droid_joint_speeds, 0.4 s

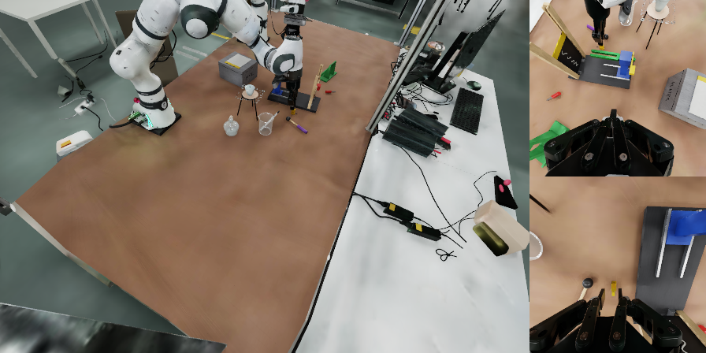R joints 16 42 24 -100 -35 144 -128, 556 -104 55, 16 2 -99, -17 99 -1, 30. L joints -18 -4 -25 -145 -29 156 56, 388 172 193, 11 -33 -94, -95 -31 0, 0. Camera 860 -1147 876, -22 54 -81, 89 46 7

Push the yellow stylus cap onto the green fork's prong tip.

[0.02, 0.07, -0.03, 0.04, -0.03, 0.04, 0.03, 0.66, 0.00, 0.00, 0.00, 0.00, 0.00, 0.00, 0.00, 1.00]
